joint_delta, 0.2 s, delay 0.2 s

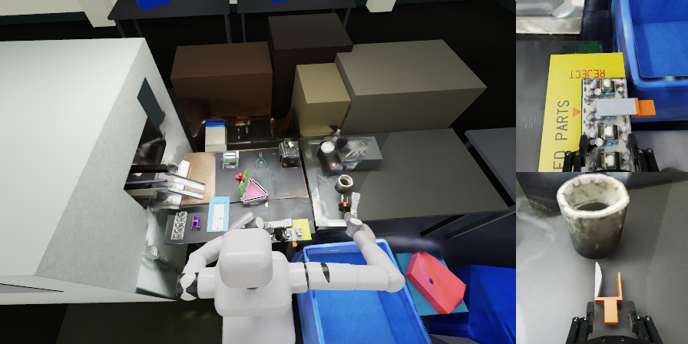R joints -19 78 -18 -87 89 0 -12, 429 -579 28, 76 -22 -62, -28 -96 0, 41. L joints -29 9 61 -98 2 55 -45, 276 -186 30, 0 -67 -74, -100 0 0, 52. Camera -110 -30 1330, 53 -2 -85, -6 -100 -2

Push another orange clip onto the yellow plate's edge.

R517478491511484506497459 L500500500500500500500459
